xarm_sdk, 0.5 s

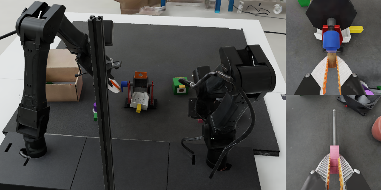R 226 -248 37, 50 0 -87, -1 -100 0, 16. L 328 72 71, 2 -66 -75, -100 -1 -2, 15. Camera -727 -118 813, 81 7 -59, 8 -100 0
right.set_servo_cartesian([225.7, -247.9, 36.5, -179.9, -30.1, -0.7])
right.set_gripper_position(148)
left.set_servo_cartesian([327.7, 72.3, 70.6, -178.8, -41.6, -90.1])
left.set_gripper_position(141)

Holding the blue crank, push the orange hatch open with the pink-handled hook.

right.set_servo_cartesian([226.9, -250.2, 14.1, -179.9, -31.0, 0.7])
right.set_gripper_position(0)
left.set_gripper_position(0)
